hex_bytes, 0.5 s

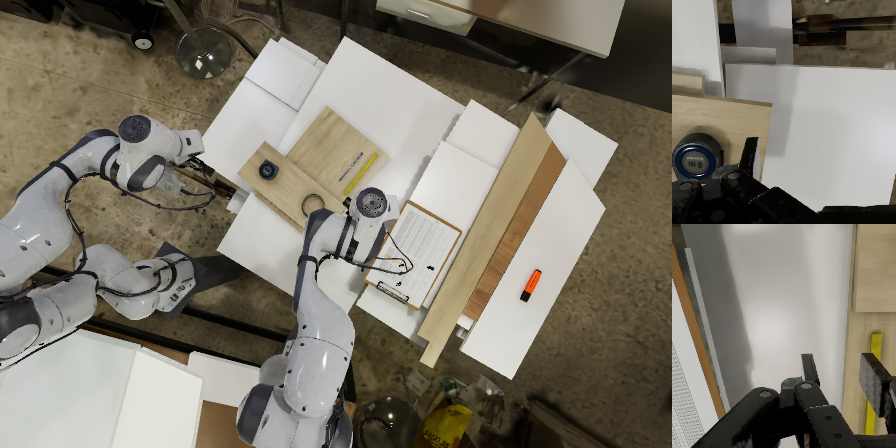R 82 1053 86, 0 100 -1, -78 1 63, 32. L -439 1061 253, 0 100 0, -87 0 50, 88. Camera 1309, 0 100 6, 100 0 0

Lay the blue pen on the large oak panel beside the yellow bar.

AD1545556800800800A2C800800800800800800000
